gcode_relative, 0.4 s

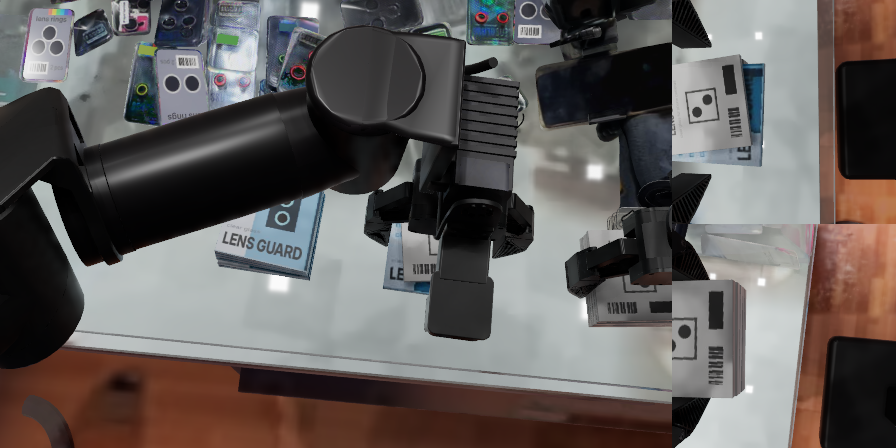R 361 -244 49, 0 0 -100, -11 99 0, 84. L 391 -62 34, 0 -1 -100, 3 100 -1, 103. Camera 167 23 792, 30 3 -95, 9 -100 0

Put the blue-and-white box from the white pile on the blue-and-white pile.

T1 G91 G1 X0.0 Y0.0 Z0.0 A0.0 B0.0 C0.0 S81.0
T2 G91 G1 X1.9 Y1.1 Z-17.0
